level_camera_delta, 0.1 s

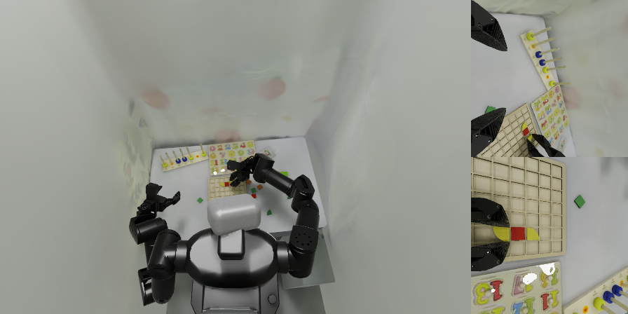R -42 1411 609, -51 86 -4, -7 0 100, 23. L -348 1227 496, 25 60 76, 95 -1 -30, 92. Camera 1444, -1 87 49, 100 1 0

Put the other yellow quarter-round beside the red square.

R499504499500500499485
